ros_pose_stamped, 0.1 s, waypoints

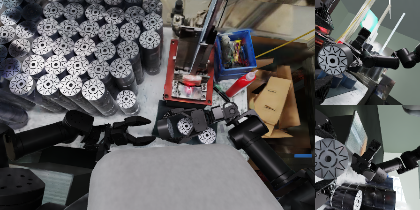R 258 16 103, -38 91 -18, 92 40 6, 75. L 249 47 115, 26 -95 14, -46 -26 -85, 92. Camera 147 20 849, 26 5 -96, 18 -98 0
right_pose: {position: {x: 0.2580, y: 0.0164, z: 0.1028}, orientation: {x: -0.405, y: -0.652, z: -0.372, w: 0.522}}
right_gripper: {position: 0.0753}
left_pose: {position: {x: 0.2494, y: 0.0467, z: 0.1155}, orientation: {x: 0.257, y: -0.602, z: 0.750, w: 0.101}}
left_gripper: {position: 0.0924}

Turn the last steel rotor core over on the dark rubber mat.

right_pose: {position: {x: 0.2605, y: 0.0203, z: 0.1141}, orientation: {x: -0.393, y: -0.631, z: -0.394, w: 0.540}}
right_gripper: {position: 0.0582}
left_pose: {position: {x: 0.2492, y: 0.0413, z: 0.1169}, orientation: {x: 0.258, y: -0.604, z: 0.747, w: 0.106}}
